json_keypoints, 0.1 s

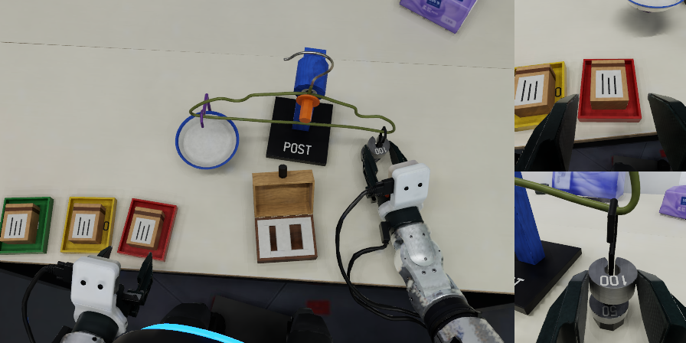R 407 -114 52, 89 45 -12, 45 -89 0, 34. L 144 193 77, 86 10 -49, 11 -99 0, 53. Camera 82 -9 712, 34 10 -94, 27 -96 0
{"right": {"points": [300.9, -167.2, 65.8, 395.4, -89.6, 51.6, 419.5, -137.7, 51.4]}, "left": {"points": [39.8, 181.3, 136.5, 147.7, 157.2, 77.3, 139.4, 229.5, 77.4]}}

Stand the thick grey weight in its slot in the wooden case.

{"right": {"points": [288.5, -170.6, 67.3, 384.2, -95.9, 54.1, 405.2, -137.2, 53.8]}, "left": {"points": [40.0, 181.3, 136.7, 147.9, 157.1, 77.5, 139.4, 229.6, 77.4]}}
